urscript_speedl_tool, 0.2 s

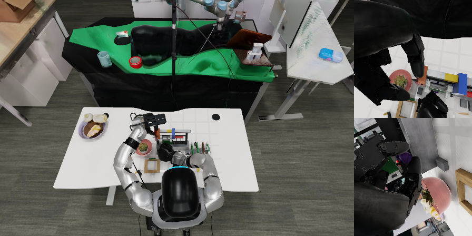R -69 1069 500, 11 67 73, -99 14 2, 16, tips -8 76 126, 2 100 124, -44 50 62. L -122 862 510, 36 86 -36, -28 -26 -92, 30, tips -15 -68 126, -14 -107 125, -52 -47 58. Camera 1138, -1 82 57, 100 1 0

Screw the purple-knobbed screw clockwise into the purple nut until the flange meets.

speedl(in_tool([0.001, 0.002, -0.003, -0.44, 0.01, 0.44]), a=5) # right
rq_move(255) # right
set_thumb([0.000, 0.000, 0.000]) # right
set_index([0.000, 0.000, 0.000]) # right
set_middle([0.000, 0.000, 0.000]) # right
speedl(in_tool([0.000, 0.000, 0.000, 0.00, 0.00, 0.00]), a=5) # left
rq_move(168) # left
set_thumb([0.000, 0.000, 0.000]) # left
set_index([0.000, 0.000, 0.000]) # left
set_middle([0.000, 0.000, 0.000]) # left
